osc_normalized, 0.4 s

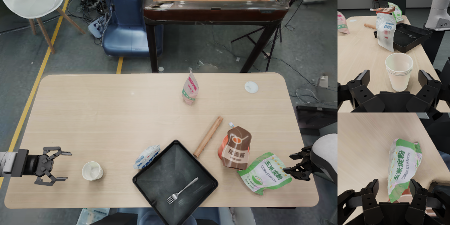R 356 -461 203, 4 23 -97, -80 59 11, 55. L 294 390 136, 7 -91 -41, -100 -7 -2, 85. Camera 235 -23 903, 38 3 -92, 7 -100 0

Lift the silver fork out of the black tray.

[-0.003, 0.001, 0.005, -0.001, 0.000, -0.004, -0.30, -0.002, -0.001, -0.002, 0.000, 0.000, 0.000, -1.00]
